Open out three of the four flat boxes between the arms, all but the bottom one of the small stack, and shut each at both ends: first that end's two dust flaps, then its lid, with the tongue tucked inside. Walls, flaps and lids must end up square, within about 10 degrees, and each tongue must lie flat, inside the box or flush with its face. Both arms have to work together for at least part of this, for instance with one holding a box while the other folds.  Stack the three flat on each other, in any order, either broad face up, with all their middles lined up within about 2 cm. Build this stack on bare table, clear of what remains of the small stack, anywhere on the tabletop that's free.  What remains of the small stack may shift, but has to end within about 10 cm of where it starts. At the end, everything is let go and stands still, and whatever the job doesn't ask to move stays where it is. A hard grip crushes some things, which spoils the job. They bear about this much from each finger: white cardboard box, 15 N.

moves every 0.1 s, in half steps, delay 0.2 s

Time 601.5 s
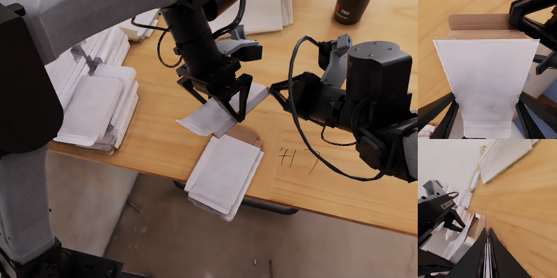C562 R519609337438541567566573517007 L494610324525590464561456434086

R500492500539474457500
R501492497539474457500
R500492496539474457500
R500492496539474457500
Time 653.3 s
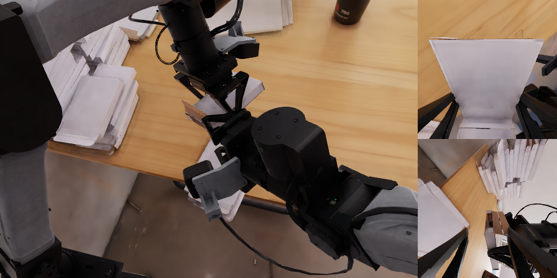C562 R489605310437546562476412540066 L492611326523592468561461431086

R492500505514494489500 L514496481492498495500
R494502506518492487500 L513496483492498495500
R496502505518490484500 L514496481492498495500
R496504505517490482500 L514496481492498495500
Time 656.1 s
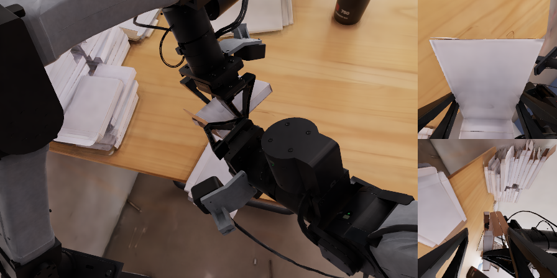C562 R491604306437545564462411526066 L496610323527589463560455434087

R502484496 L488504510505502504500
R502486496 L488504510505502504500
R502486496 L488504510505502504500
R502486496 L488504510505502504500
R502486496 L490504511
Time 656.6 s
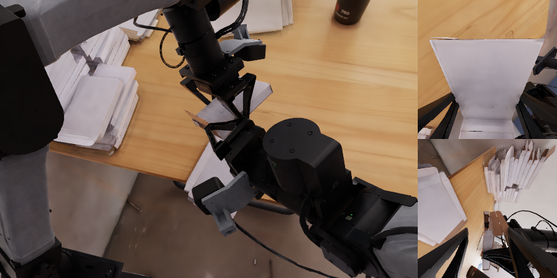C562 R492604306437545564462411526066 L496610323527589463560455435087

R502486499 L490504511
R500492500 L494502509
L497502507
L498502504
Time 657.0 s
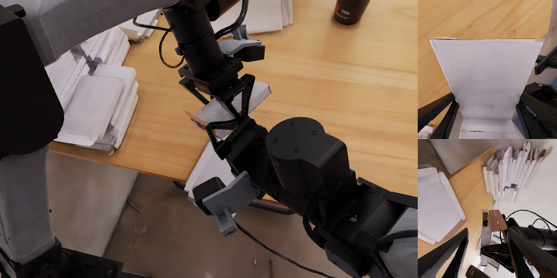C562 R492602306437544564463411525066 L495610323525590464560456433086

L499500503
hold
hold
R499496498489508509460
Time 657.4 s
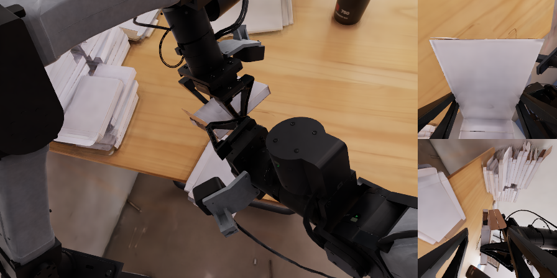C562 R492602306437544564462411525066 L495610323524590464560457433086

R497494499478514518460
R497486502473520529479
R494474509470524535500
R491466513471526540500
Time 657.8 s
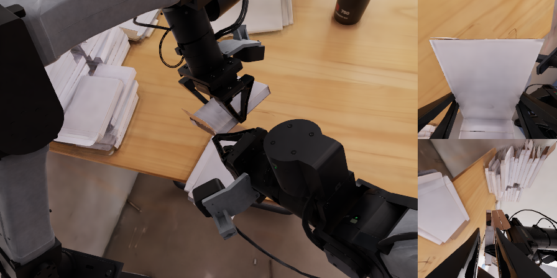C562 R492604305438547563465412532026 L495610323524590464560457433086

R487456517470526543500
R485448521471526544500
R483446522471526544500
R485448521470526545500
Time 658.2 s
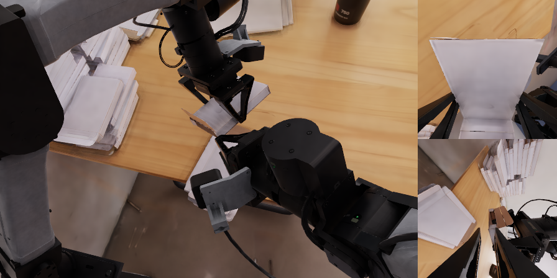C562 R493603305439549562482415550025 L495610323524590464560457433086

R488450522470526545500
R487452520470528545500
R490452521470528545500
R491456520470528545500
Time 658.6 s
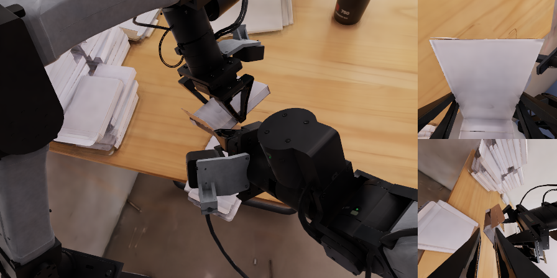C562 R492600306438548562506424565025 L495610323524590464560457433086

R490458518470526545500
R492462517470526545500
R492464517470528545500
R488470522479520534500
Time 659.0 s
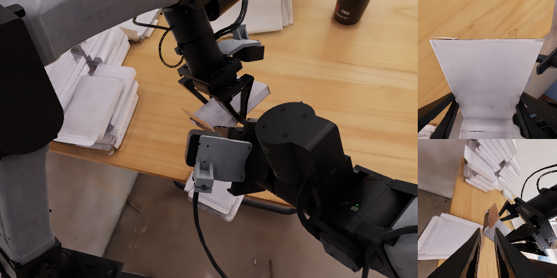C562 R491599307438548562525437573025 L495610323524590464560457433086

R482472528489514524500
R480476529496508517500
R480486532499506510500
R480498529500504507500
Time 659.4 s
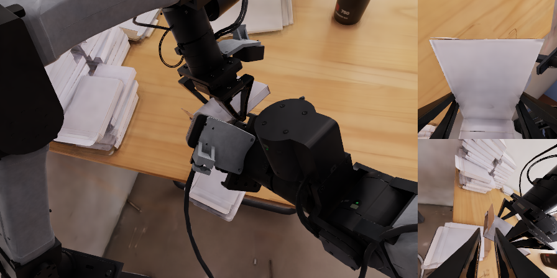C562 R491597308437546563539449576025 L495610323524590464560457433086

R479498530499502506500
R484494527502502506500
R484490527502502506500
R484492527502502506500
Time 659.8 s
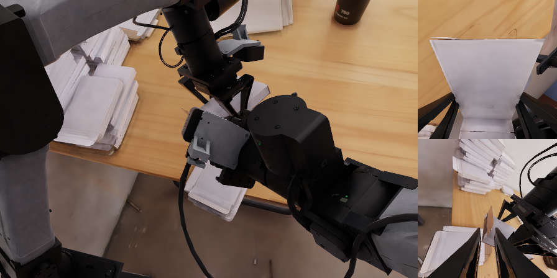C562 R489598310437546563540450577025 L495610323524590464560457433086

R484492524
R488492522
R490490521502502506500
R490490521500502504500
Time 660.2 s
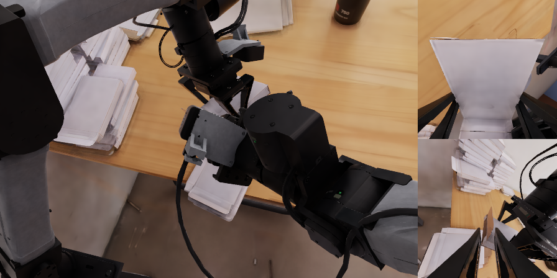C562 R488598310437546563541450577025 L495610323524590464560457433086

R490490521500502504483
R490490521500502504483
R494494513500502504494
R495496508
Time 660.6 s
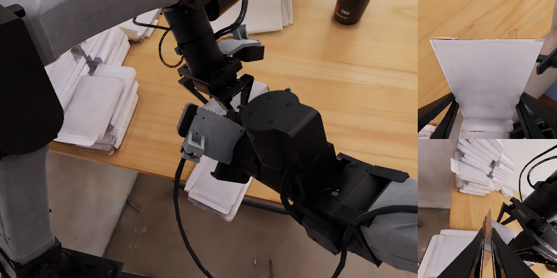C562 R487597311437545563541450576010 L495610323524590464560457433086

R499496506
R499498503
hold
hold
